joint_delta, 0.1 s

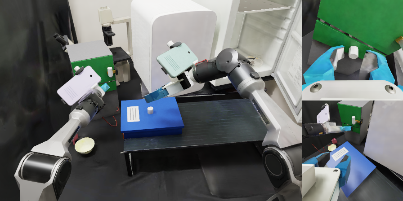R joints 13 83 -92 35 61 96, 386 -47 300, 56 58 -59, 72 -70 -1, 52. L joints -16 108 -91 52 29 44, 607 178 182, 92 7 -39, 29 -79 54, 43. Camera -219 32 744, 79 -9 -61, -12 -99 -1

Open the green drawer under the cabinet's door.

R500500500500500500501 L500500500500499502499
